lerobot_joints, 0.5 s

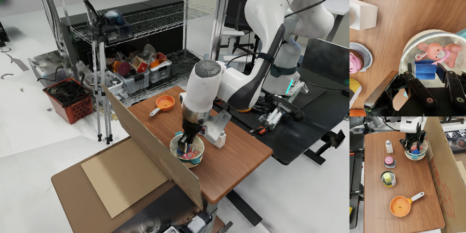R joints 22 37 -13 -106 -1 144 76, 645 84 38, 6 -13 -99, 90 44 0, 52. Camera 984 508 655, -42 -63 -66, -83 56 0
{"j1.pos": 21.9, "j2.pos": 37.4, "j3.pos": -13.3, "j4.pos": -106.3, "j5.pos": -0.8, "j6.pos": 144.5, "j7.pos": 76.2, "grip.pos": 59}

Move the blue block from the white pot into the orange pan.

{"j1.pos": 21.0, "j2.pos": 38.7, "j3.pos": -12.6, "j4.pos": -104.7, "j5.pos": -0.6, "j6.pos": 144.2, "j7.pos": 75.9, "grip.pos": 59}
